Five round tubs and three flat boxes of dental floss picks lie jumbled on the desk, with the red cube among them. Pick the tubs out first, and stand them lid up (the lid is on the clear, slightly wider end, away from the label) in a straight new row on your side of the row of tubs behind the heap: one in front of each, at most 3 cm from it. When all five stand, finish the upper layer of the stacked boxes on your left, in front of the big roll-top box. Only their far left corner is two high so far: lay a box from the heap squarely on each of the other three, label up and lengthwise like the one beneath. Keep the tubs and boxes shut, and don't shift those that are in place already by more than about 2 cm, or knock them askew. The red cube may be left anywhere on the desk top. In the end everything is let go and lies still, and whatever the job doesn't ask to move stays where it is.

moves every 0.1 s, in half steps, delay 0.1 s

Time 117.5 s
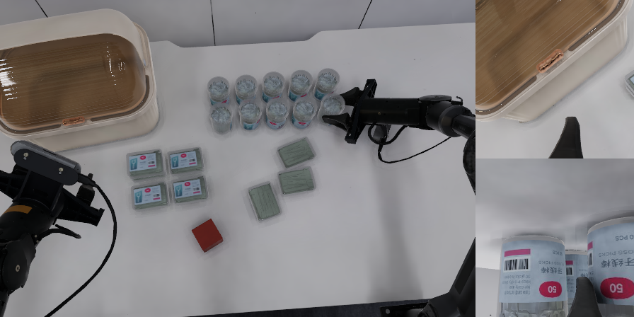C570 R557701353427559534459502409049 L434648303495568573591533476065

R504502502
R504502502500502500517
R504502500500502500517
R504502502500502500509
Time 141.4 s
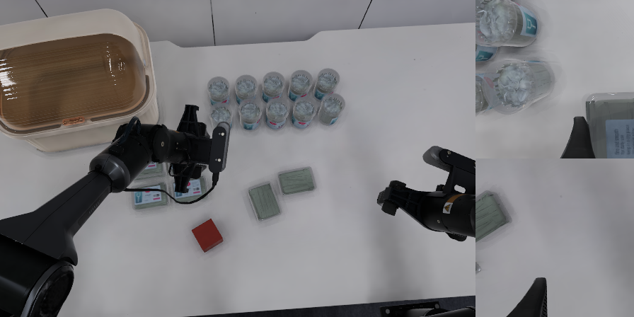C570 R582664289491595530594518470097 L486685321531590530498532405056

L473524512459472482500
L471526511459472482500
L479530506469478485500
L488530499477486490500
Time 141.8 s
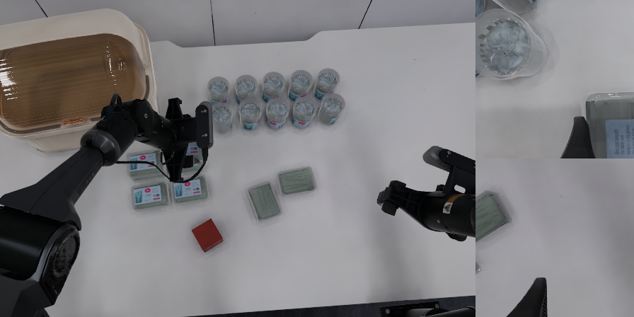C570 R582664289491595530594518470097 L480689325534592517516512402056

L496526498485492493500
L500520498489494493500
L502514498493496493500
L500512500492496495500
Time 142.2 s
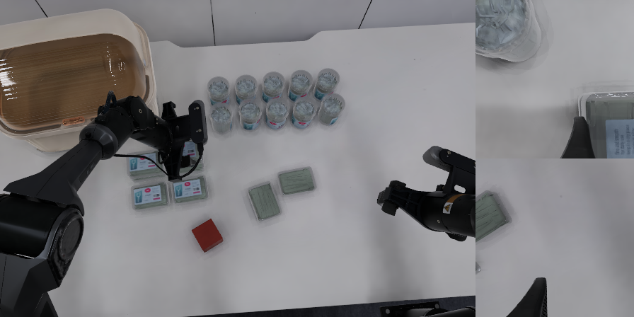C570 R582664289491595530594518470097 L479694325536592511522503402056

L500512500494498495500
L500512500494498495500
L500510500494498495500
L502504500
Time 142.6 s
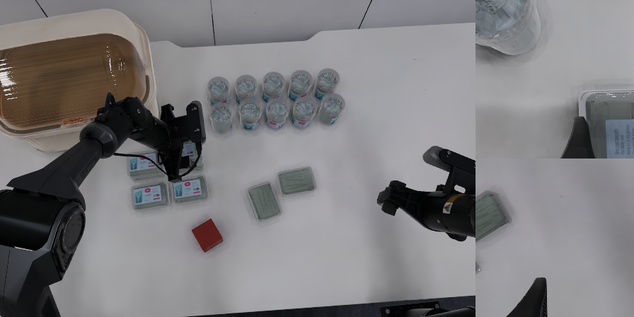C570 R582664289491595530594518470097 L478697325537592510524500403056

L504500500
L504496498
L506494499
L504494498
L504496498
L504496498
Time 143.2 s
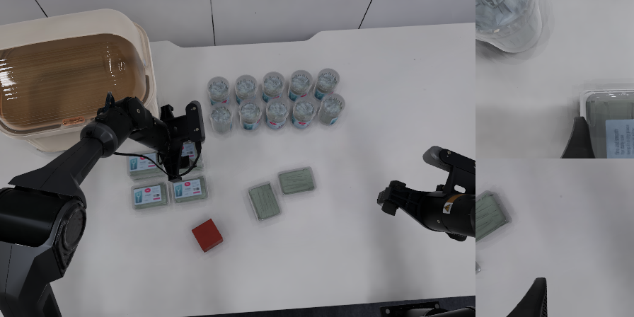C570 R582664289491595530594518470097 L478697325538592509525499403056

L502498498
hold
hold
hold
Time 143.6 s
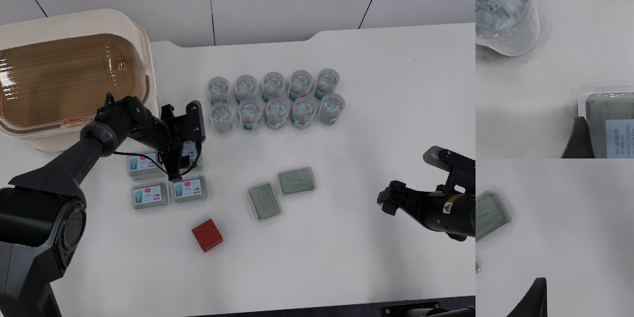C570 R582664289491595530594518470097 L479697325539592508524499403056

hold
L500508500
L500514500
L498518502
L498518504
L496520504
L498520504
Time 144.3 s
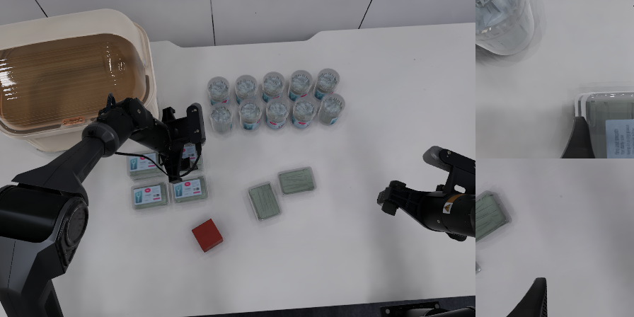C570 R582664289491595530594518470097 L479699325539592507523497403056

L498514504
L496510502
L496506502
L496506500
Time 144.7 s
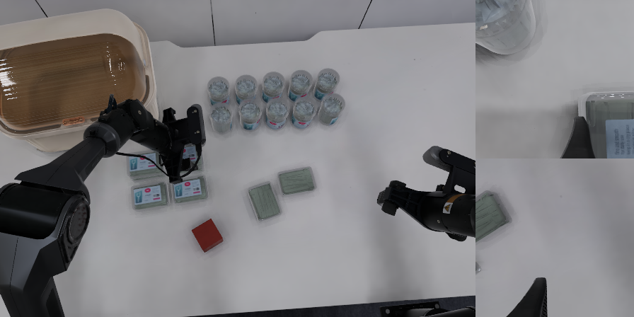C570 R582664289491595530594518470097 L479701325539592507523498403056

L498506500
L498506500
L498506500
L498504498
L498504498
L498504496
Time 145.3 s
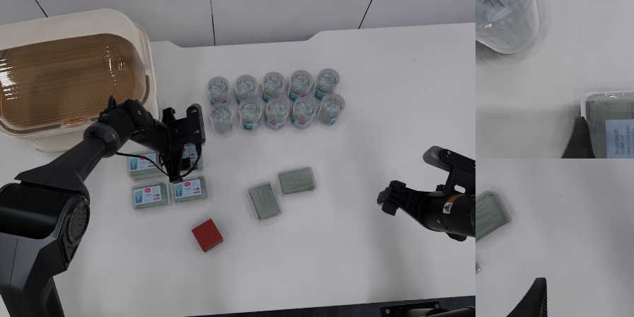C570 R582664289491595530594518470097 L479701326539592508524498403056

L498504498
L498504498
L498504498
L498504498
L498504498
L498502498
L498502498498500500514
L498502498500500500510
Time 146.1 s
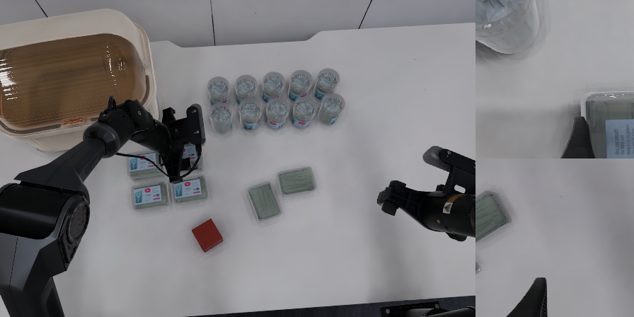C570 R582664289491595530594518470097 L479701325539592508524498403061

hold
L502494504
L501492506
L501492506
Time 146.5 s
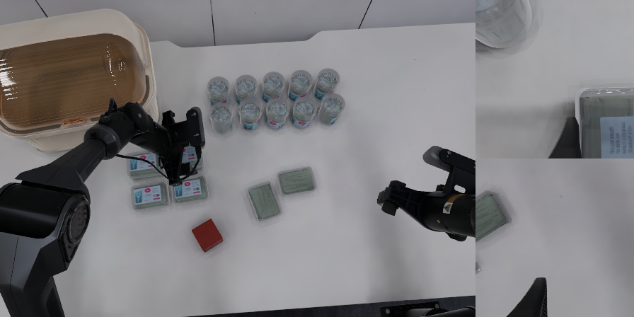C570 R582664289491595530594518470097 L478702324539592507524497403066

L500468504
L496444504
L519426486506498501500
L545416464510496501500
L565442446510496499500
L576472440510498499500
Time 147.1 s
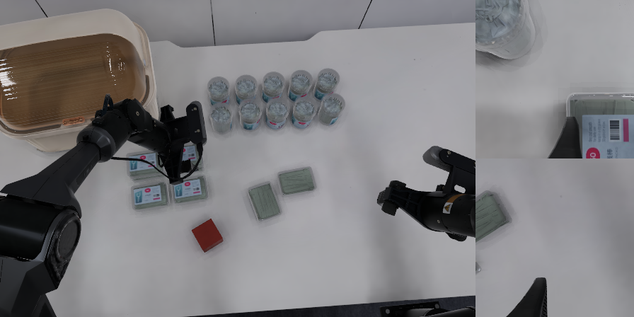C570 R582664289491595530594518470097 L483691320538592511526501403066

L573490444512496497500
L551492464508494497500
L560488479505496492500
L573484488503496490500
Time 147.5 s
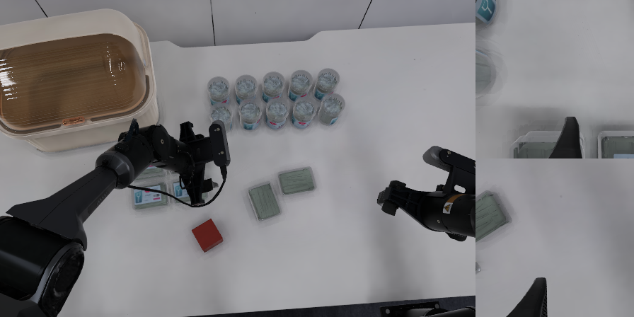C570 R582664289491595530594518470097 L491691313538591515526505404066

L587484490501498488500
L595484492499500486500
L597488497497500484500
L597490497497500484500
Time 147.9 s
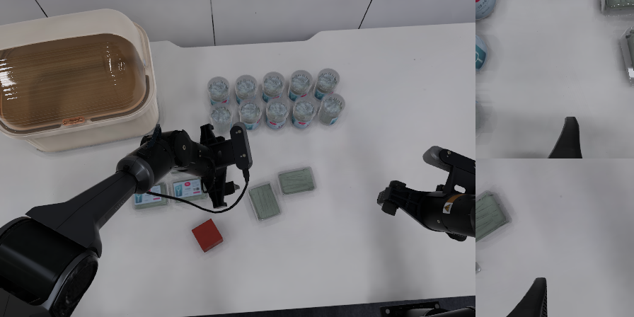C570 R582664289491595530594518470097 L504689312543589516526504404066

L569492496497498488500
L569492496497498488500
L576492499497500488500
L585492497497500486500
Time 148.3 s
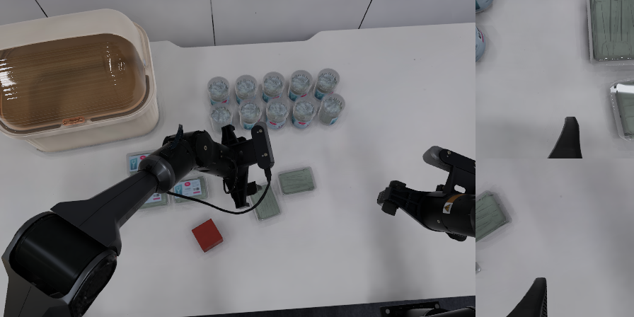C570 R582664289491595530594518470097 L515688311548586514526501403066

L569492496497500488500
L559498495497500490500
L550504498497500492500
L546508498497500494500
